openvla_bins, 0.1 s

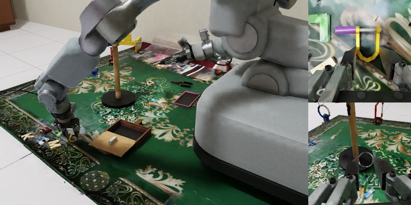R 35 -185 1355, -90 20 39, 27 -46 84, 23. L -324 139 1179, 2 66 75, 100 2 -4, 35. Camera 696, -1 -88 -48

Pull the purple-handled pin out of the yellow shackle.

121 122 124 130 124 136 0 128 128 128 128 128 128 0
